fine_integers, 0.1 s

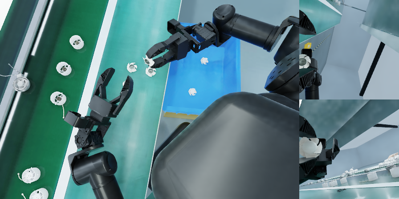R 349 -168 162, 27 95 15, -29 22 -93, 37. L 370 -57 202, 28 -93 22, -94 -23 23, 64. Camera 159 31 766, 15 -16 -98, -72 -70 0
34862,-16848,16206,-13573,4311,594,3652,37010,-5732,20214,12951,-7363,13471,6352

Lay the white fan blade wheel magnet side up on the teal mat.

36673,-14210,18731,-12216,4281,950,2592,36319,-7202,20664,12534,-7360,13285,6220
